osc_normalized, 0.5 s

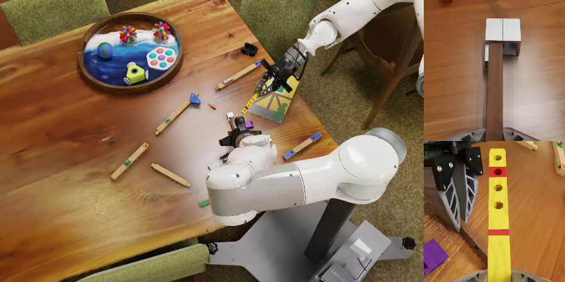R 446 -10 121, 19 83 -53, 84 15 52, 12. L 435 107 12, 62 -37 -69, -51 -86 1, 9. Camera -33 693 1204, 36 -36 -86, -71 -70 0

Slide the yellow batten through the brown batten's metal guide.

[0.018, -0.058, -0.139, 0.069, -0.177, 0.053, 1.00, -0.002, 0.002, 0.032, 0.000, 0.005, -0.011, 1.00]
